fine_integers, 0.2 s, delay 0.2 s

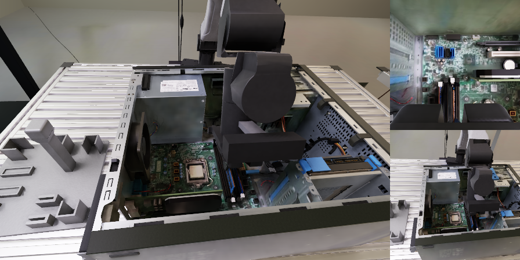R 467 118 61, 39 12 -91, 30 -95 0, 2. Camera 688 82 382, -68 -11 -73, -20 98 5
46727,11837,6104,-29759,-4552,-6405,193

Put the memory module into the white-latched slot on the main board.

46708,11823,5775,-29748,-4680,-6290,0
